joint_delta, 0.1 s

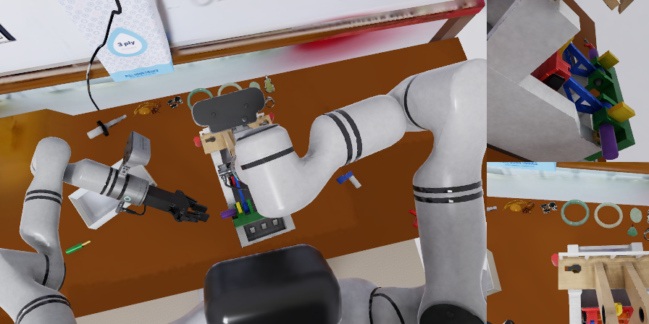R joints 101 75 -126 -101 -85 -97 272, 287 -27 291, 26 4 -96, 9 -100 -2, 18. L joints -43 -96 105 41 75 102 -121, 240 76 131, -42 -76 -50, -70 -8 71, 24. Camera 118 7 975, 25 -6 -97, -22 -97 0

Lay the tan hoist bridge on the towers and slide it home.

R502516488501487503499482
